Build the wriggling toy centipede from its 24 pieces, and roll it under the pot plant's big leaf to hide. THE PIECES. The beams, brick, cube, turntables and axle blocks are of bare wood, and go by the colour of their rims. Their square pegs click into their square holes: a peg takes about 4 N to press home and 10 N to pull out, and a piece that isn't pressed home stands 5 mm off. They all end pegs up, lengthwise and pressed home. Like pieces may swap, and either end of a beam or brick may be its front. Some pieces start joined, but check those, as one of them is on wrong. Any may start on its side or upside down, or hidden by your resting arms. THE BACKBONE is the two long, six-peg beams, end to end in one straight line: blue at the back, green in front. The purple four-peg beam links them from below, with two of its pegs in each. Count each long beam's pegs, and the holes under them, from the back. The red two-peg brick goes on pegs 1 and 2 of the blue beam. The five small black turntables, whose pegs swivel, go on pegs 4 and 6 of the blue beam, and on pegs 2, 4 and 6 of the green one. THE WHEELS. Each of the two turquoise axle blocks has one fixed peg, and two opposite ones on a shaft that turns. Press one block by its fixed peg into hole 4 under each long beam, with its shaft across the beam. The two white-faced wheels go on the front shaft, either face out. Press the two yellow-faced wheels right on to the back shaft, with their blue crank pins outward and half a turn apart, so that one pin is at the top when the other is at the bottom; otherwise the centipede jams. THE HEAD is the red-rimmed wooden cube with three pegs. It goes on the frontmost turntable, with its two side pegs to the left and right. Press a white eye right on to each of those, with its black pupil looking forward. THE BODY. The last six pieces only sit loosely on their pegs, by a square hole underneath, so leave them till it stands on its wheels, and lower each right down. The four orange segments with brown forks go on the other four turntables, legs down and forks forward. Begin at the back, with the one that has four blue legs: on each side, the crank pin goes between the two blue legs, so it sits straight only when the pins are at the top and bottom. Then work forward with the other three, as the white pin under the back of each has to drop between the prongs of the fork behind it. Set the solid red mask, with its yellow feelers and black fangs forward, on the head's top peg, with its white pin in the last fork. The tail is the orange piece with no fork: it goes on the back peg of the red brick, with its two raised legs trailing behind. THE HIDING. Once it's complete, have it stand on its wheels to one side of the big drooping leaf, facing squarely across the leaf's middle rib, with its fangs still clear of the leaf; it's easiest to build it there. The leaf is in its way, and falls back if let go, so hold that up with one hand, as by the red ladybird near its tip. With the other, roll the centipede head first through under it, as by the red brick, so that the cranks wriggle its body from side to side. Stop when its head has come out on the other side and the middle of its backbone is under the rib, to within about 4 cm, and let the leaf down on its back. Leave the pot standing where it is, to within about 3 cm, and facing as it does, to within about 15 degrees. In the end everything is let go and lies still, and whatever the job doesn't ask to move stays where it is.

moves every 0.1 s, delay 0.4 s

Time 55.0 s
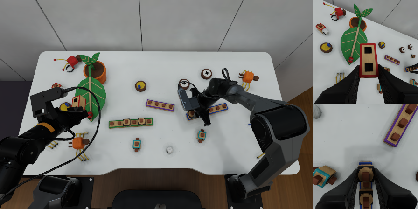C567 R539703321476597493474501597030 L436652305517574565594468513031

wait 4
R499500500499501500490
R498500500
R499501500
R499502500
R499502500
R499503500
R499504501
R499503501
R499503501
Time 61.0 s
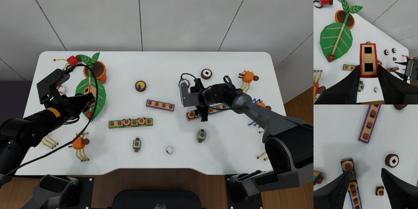C567 R537689330477592531490466594061 L449645312533574559582447521031

R473459507521502516500 L528494508491498487490
R472457503520500517500 L528495507491498487490
R471456500519499518500 L528495507490498487490
R470455496517497520500 L528495507490498487490
R470455493516496521500 L528495507490498488490
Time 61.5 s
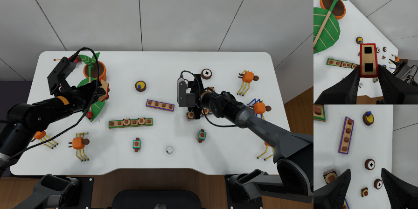C567 R528676335467575557503441581061 L458642317543573553571437530031

R478466494512496516500 L521498503492499491490
R477466490511495515500 L521498503492499492490
R476464487510494517500 L522498503492499491490
R480469489508495514500 L519498503493499492490
R479466487508494516500 L521498503492499492490
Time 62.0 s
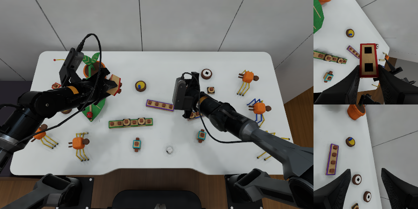C567 R518662333450552569517428567061 L468640320552571547560430539031

R476464484509493517500 L523497504492499491490
R480469485507493515500 L520498503493499492490
R481469485507493514500 L519499502492499493490
R483471485506493513500 L518499502493499493490
R483473485505493513500 L518499502493500493490
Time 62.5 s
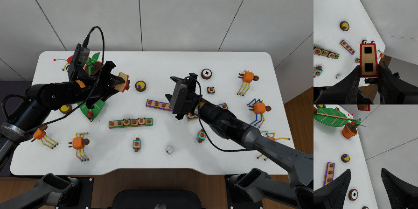C567 R510652328437535569527426562061 L474638322558569543552428546031

R485475487505494512500 L516500501494500494490
R490481491504496508500 L512501499495500496490
R489484494503496506500 L511501499495500496490
R489486497503497505500 L512500499495500496490
R488486498503497505500 L512500500495500496490
